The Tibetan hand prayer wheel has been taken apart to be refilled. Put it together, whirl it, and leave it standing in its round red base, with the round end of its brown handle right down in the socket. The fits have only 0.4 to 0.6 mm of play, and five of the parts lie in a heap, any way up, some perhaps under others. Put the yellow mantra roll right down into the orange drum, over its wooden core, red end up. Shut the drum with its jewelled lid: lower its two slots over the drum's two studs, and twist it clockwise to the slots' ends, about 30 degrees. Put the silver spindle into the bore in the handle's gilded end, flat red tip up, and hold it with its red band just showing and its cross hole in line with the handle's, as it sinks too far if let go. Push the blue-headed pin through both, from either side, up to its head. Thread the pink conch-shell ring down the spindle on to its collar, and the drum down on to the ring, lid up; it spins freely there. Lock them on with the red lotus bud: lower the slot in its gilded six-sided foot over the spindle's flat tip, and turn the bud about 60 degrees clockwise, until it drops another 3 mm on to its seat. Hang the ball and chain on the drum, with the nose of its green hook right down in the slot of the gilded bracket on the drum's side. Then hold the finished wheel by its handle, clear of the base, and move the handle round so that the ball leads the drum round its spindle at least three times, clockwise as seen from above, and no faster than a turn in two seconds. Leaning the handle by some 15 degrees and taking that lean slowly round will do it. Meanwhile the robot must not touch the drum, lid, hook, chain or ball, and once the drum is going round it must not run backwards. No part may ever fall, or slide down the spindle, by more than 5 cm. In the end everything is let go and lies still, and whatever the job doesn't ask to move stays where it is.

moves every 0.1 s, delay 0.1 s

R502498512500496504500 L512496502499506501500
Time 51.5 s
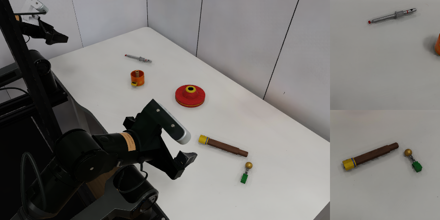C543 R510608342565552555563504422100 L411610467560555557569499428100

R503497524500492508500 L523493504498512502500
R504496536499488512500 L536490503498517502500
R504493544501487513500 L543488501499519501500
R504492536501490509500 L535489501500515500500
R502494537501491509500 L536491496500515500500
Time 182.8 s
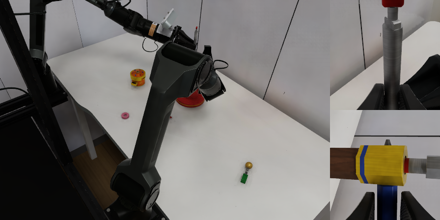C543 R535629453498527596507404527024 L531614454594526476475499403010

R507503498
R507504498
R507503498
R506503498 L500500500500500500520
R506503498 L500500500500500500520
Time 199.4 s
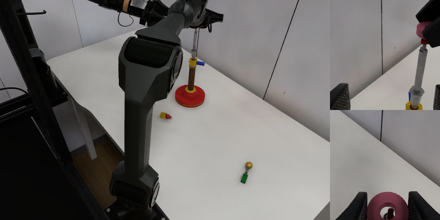C543 R528593454515559579599497484028 L510595467596520479478500402059

R502504501
R502503500
R503502500
R503502500
R502502500
R502502500
R502502500
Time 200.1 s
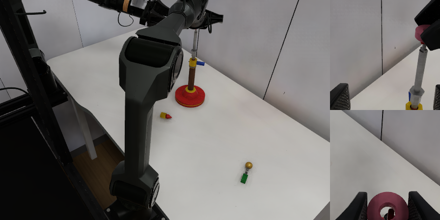C543 R528594454514559579599497484028 L510595467596520479478500402059

R502501500
hold
hold
hold
hold
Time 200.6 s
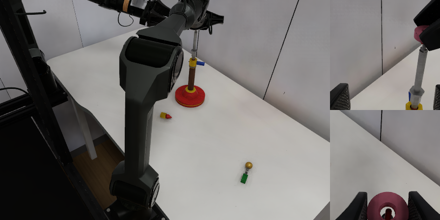C543 R529594454515559579599498484028 L510595467596520479478500402059

R500501500
R500502500
R500502500
R501503500
R501503500500500501500
R500504500
R500504501
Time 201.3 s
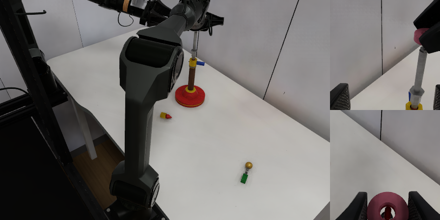C543 R529595454514559579599498484028 L510595467596520479478500402059

R500505501
R500506501
R500507500
R500509500
R500510501
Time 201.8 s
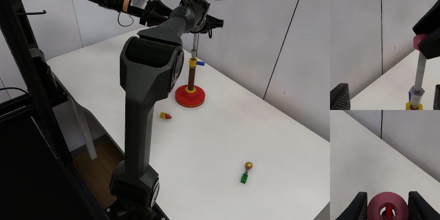C543 R529598454514559579599498484028 L510595467596520479478500402059

R501511501
R501513501
R501515501
R501516501
R501516501
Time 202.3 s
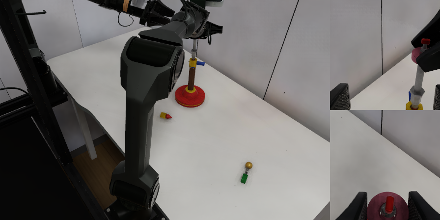C543 R529603454514559579599498484028 L510595467596520479478500402059

R501516501
R500516501
R500515501
R500510501
R501509500
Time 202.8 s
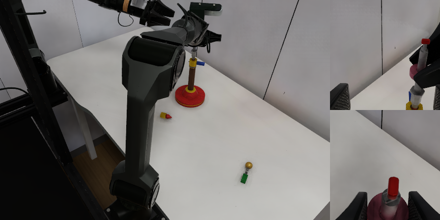C543 R529609454514559579599499484028 L510595467596520479478500402059

R501508500
R501509500
R500508501
R500508501
R500508500
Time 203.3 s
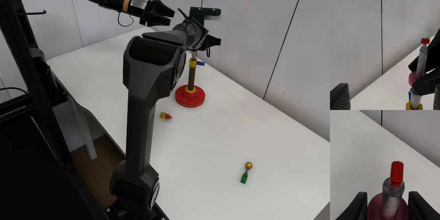C543 R529612454514559580599498484028 L510595467596520479478500402059

R500508500
R500506500
R500503500
hold
hold
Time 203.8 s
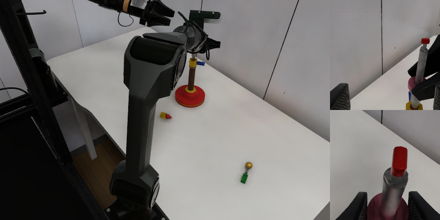C543 R529615454514559580599498484028 L510595467596520479478500402059

hold
R500501500499500500520
R500501500499500500520
R500501500499500500512
hold
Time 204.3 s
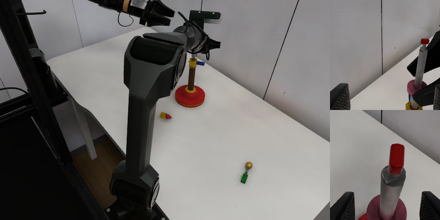C543 R529615454514559579599499484047 L510595467596520479478500402059

hold
hold
hold
hold
hold
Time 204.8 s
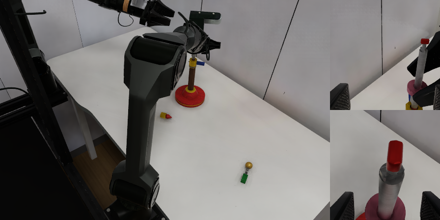C543 R530615454514559579599498484047 L510595467596520479478500402059

hold
hold
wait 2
R498493492 L498490511500497500500
R495486484 L497480521500495500500
R483481479502499500540 L494473528500493500500
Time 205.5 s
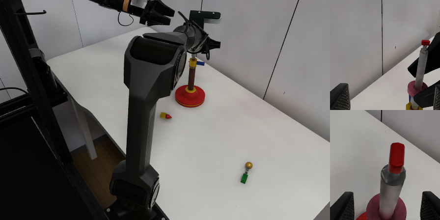C543 R529614454514560579599498484047 L510594469596520479479500402059

R472478478504498499540 L492472530500492501500
R476485484504499499527 L494481521500494501500
R469489490506498498508 L496491511500497501500
R465492493507498498500 L498499504
R466493495507498498500
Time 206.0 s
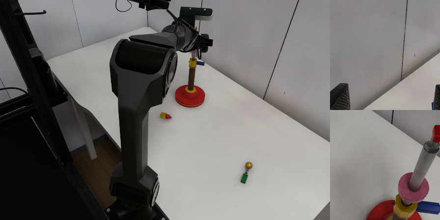C543 R520609447512557581599499486089 L508585478597520487487500401059

R469502505506498499500
R472511514506498500500
R477514516505499500500
R478523520503499500500
R479527522
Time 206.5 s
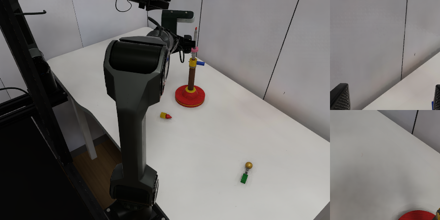C543 R508611451510551585599498490089 L508585478597520487486500401059

R478530524501499500500
R485519518
R485516518503499500500
R483517519504499501500
R478523522504498501500
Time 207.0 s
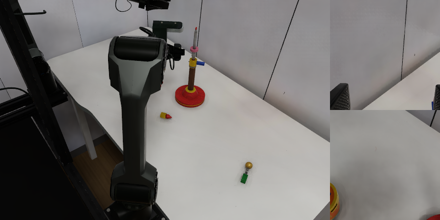C543 R500623458508553585600499492089 L508585478597520487486500401059

R482517516503498500500
R480517515503498499500
R478518516503498499500
R474523518503498500500
R480517513503499500500
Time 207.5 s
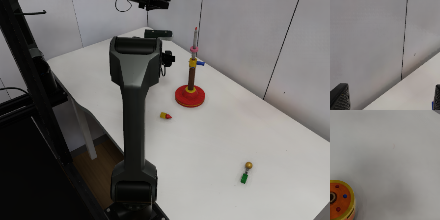C543 R492634464505552585600499495089 L508585478597520487487500401059

R480517512503499500500
R479518512504499501500
R477519512504498501500
R480517509503499501500
R483513507503498500500
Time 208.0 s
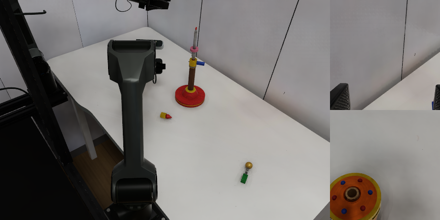C543 R483645468502552585600500498089 L508585478597520487487500401059

R485509506504498500500
R487506506504499500500
R489504505503499500500
R490502504503499499500
R492501504503499500500
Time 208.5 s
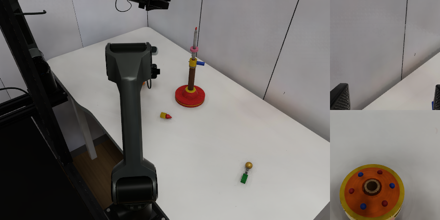C543 R478650470500552586600501500089 L508585478597520487487500401059

R492502504503500500500
R492502504
R492501503
R495499502
R498496502
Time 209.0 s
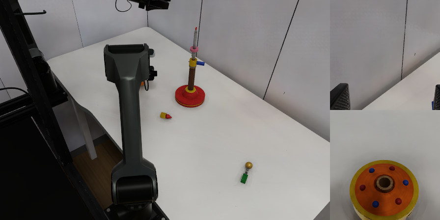C543 R475653470499551586600500501089 L508585478597520487487500401059

R499495502
R499495502
R499495502
R499496502
R499498501
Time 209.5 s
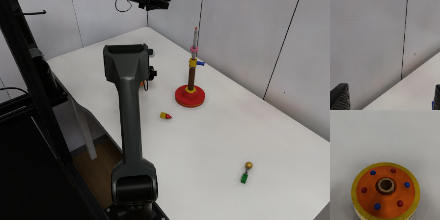C543 R475653471499550587600500500089 L508585478597520487487500401059

hold
hold
hold
hold
R501506504500499500496
R502511509
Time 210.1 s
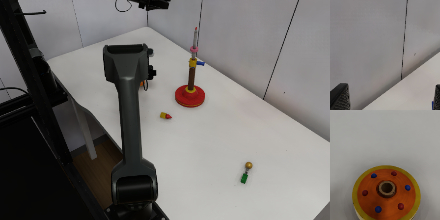C543 R475652471500549587600500500088 L508585478597520487487500401059

R502516512
R503516512
R503513510
R503510508
R503508507
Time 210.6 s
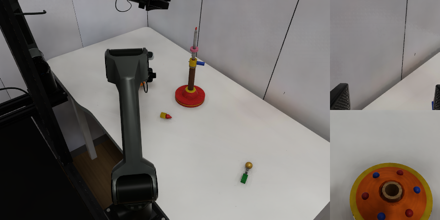C543 R474658475499550587600500501085 L508585478597520487487500401059

R503507506
R503506506
R503506506
R503506506
R503506504
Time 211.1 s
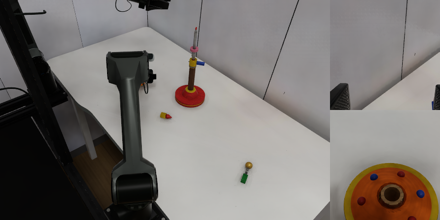C543 R474661478499549587600500501085 L508585478597520487487500401059

R503504502
R503502501
R503500501
R503499501
R503499501
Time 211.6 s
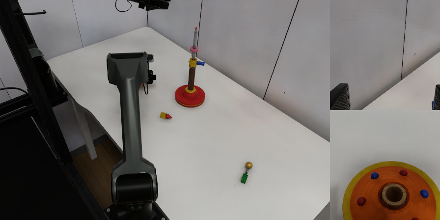C543 R474663478499549587600500501085 L508585478597520487487500401059

hold
hold
hold
hold
hold
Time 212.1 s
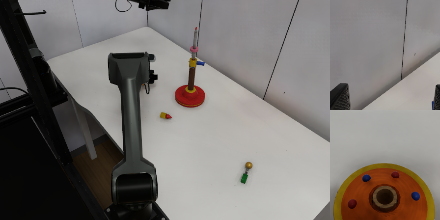C543 R476662479499549587600500501085 L508585478597520487487500401059

hold
R499500499500500500490
R499500500500500500490
R499500500500500500481
R499500500500500500481
R499500499500500500481
R500500500500500500481
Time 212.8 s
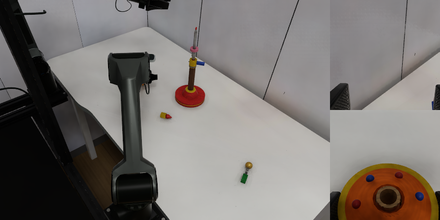C543 R476662479499549587600500501065 L508585478597520487487500401059

R500500500500501500490
R500500500500501500490
R500500500500500500490
hold
hold
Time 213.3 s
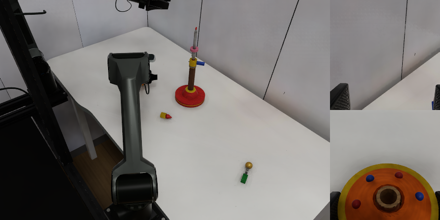C543 R476662479499549587600500501065 L508585478597520487487500401059

hold
R500494499 L494509490500504500500
R500487498 L488519480500508500500
R500484498 L486521476501510500500
R504474494 L491510482500508499500
R507463491500501500490 L496500491500504498500
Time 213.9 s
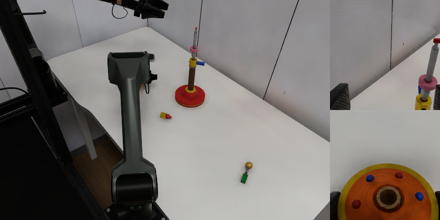C543 R475662477499551586600500501065 L505592473595523481480500402059

R512456484500502501490 L499495496500502497500
R516454478 L499496498
R516461478501502502490 L499497498
R516466474500502501490 L500497498
R516467471499501501490 L500497498
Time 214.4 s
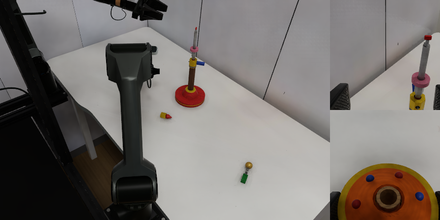C543 R479650470500553585600502500065 L504592471595522479478500402059

R515467469499501501490 L500498499
R516465470
R517463470501502502490
R515466475
R517462483502502502490
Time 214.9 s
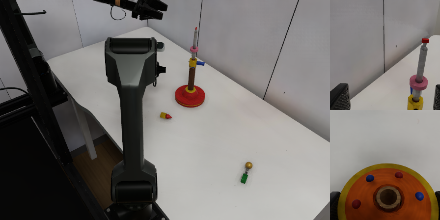C543 R484639457500556583600504498065 L504591471595520478477500403059

R520458491503503501490
R521456494504503501490
R523453496504503500490
R524450498505504501490
R525448499506504500490
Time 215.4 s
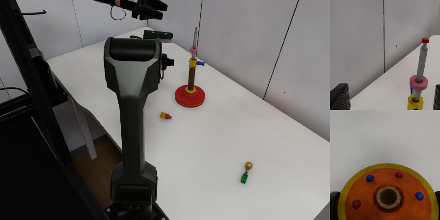C543 R492627453502556583600506494065 L504591471595520478477500403059

R526448497506505500490
R527448494506505499490
R527449493505506499490
R528450491505507498490
R529451489505507498490
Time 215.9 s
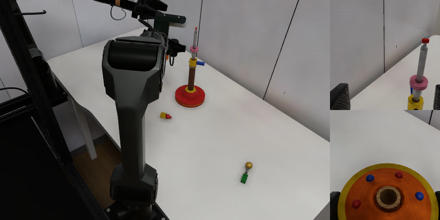C543 R501612451507553584599507487065 L504591471595520478477500403059

R529452487505508497490
R530451488505508497490
R531451489505509497490
R528455491505508497490
R529456499504508497490
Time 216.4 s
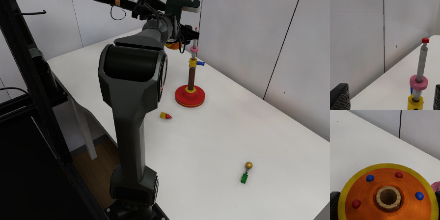C543 R513598447518551584597505477065 L504591471595520478477500403059

R529458506503509497490
R525463508503508497490
R523472509502507497490
R520479509501506498490
R519481509501506498490
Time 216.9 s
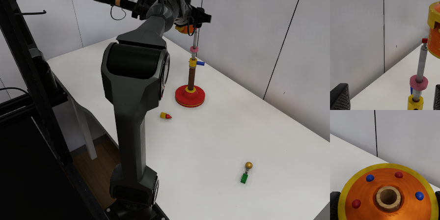C543 R522586449527549583594502467065 L504591471595520478477500403059

R517482507502506498490
R515484505502505498490
R514486504503504498490
R513488504503504498490
R510489502502503498490
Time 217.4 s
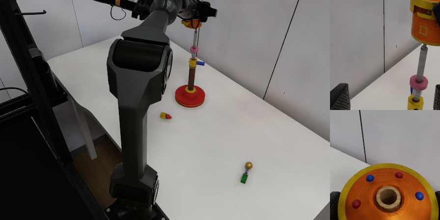C543 R527584453533550581592501462065 L504591471595520478477500403059

R507492501502502498490
R505494500502502498490
R505497500503501498490
R504496500503501498490
R503495500503500498490
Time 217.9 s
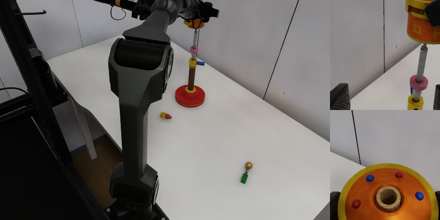C543 R529585453535550579591501459065 L504591471595520478477500403059

R503492500503500498490
R503491500503500498490
R503491500503500498490
R502491500503500498490
R502491500
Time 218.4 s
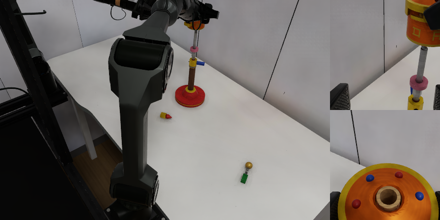C543 R529585453536549580591500459065 L504591471595520478477500403059

R501493500
R500495499
R500495499
R500496499
R500497499
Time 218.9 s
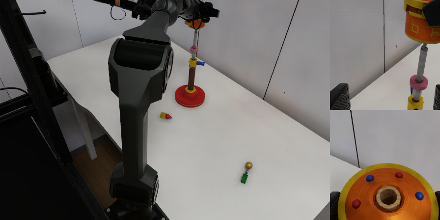C543 R529584453536548580591500459065 L504591471595520478477500403059

R500498500
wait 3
R500503500500500501490
R501505500
R501507500499500502490
R500507500
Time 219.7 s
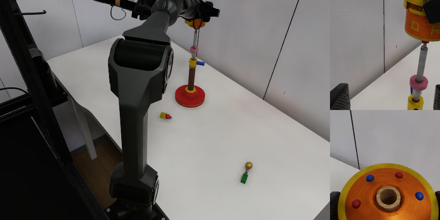C543 R529584453536547581591500459065 L504591471595520478477500403059

R499506500
R498506500
R498506500
R499506500
R499505500
R499505500
R499504500
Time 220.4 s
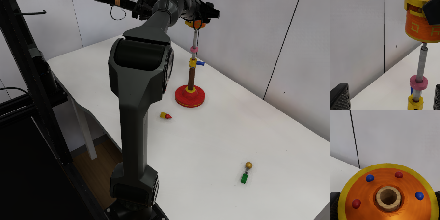C543 R529585453536547581591501459065 L504591471595520478477500403059

R500503500
R500502500
hold
hold
hold
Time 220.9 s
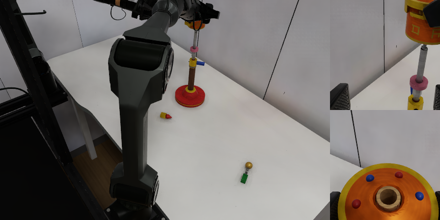C543 R529585453535548580591502459065 L504591471595520478477500403059

hold
R500503500
R499504501
R499505501
R500505501
R501504501
R501503502
R501503502
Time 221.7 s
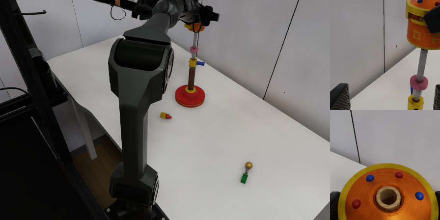C543 R529587453535549580591502459065 L504591471595520478477500403059

R501503502
R501505502
R501506502
R501506502
R501507502
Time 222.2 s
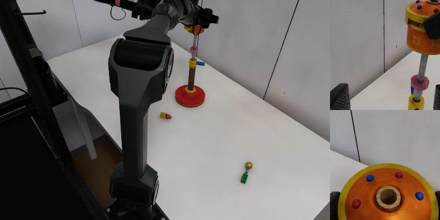C543 R529589453535549580591502459065 L504591471595520478477500403059

R501508503
R501510503
R501513503
R501514503
R501515503
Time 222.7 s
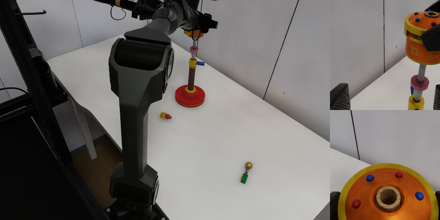C543 R529593453535549580591502459065 L504591471595520478477500403059

R501516503
R501516502
R500515502
R500510502
R500509502
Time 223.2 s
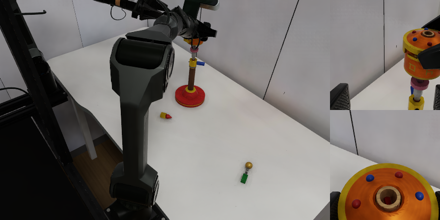C543 R529600453536549580591502458065 L504591471595520478477500403059

R500508502
R500509502
R500508502
R500508502
R500508501
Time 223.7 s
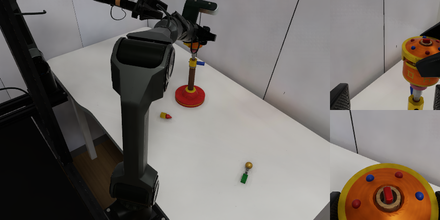C543 R529603453536548580591502459065 L504591471595520478477500403059

R500509501499499500490
R500507501
R500504501
R500503501
R500502501
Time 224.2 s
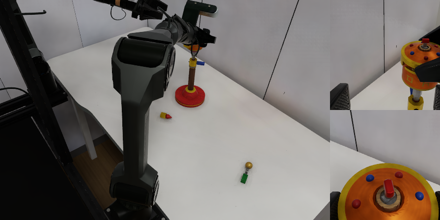C543 R529605454535549580591501459065 L504591471595520478477500403059

hold
hold
hold
hold
hold
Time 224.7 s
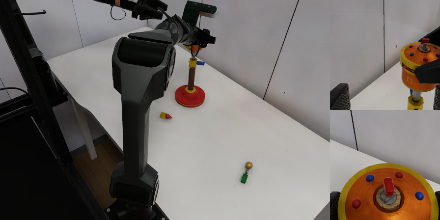C543 R529605454535549580591501459065 L504591471595520478477500403059

hold
R500500500500500500520
R500500500500500500520
R500500499500500500513
R501501499
R501501498
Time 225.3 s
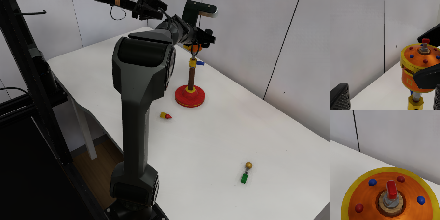C543 R529605454534548581592502460083 L504591471595520478477500403059

R501501498
R501501499
R501501499
R501501499
hold
R501501499
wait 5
R496494492
R493488485
R493483478 L510511498501497503490
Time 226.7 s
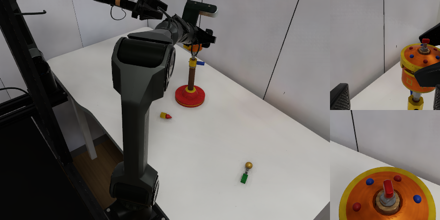C543 R529603453535548580591501459083 L504591471595520478477500403059

R493483475499501500500 L520522496502494505490
R493490481 L520524497503493505492
R501489482499502500500 L520531495503493507500
R508487481499504500500 L519536493504492509500
R513485479499505500500 L519541491504492511500
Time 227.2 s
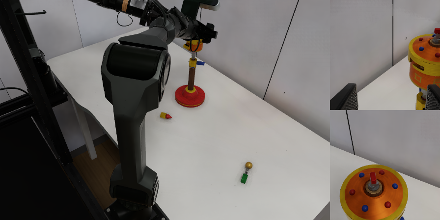C543 R529595445538547580590501457083 L510598470596526486484503401048

R518483476499506500500 L515545489505493513500
R520480475498507500500 L510547488505494514500
R520478476499507500500 L508546487505494515500
R518477476500506501500 L503547485505495516500
R515478477500505501500 L500548484505496516500
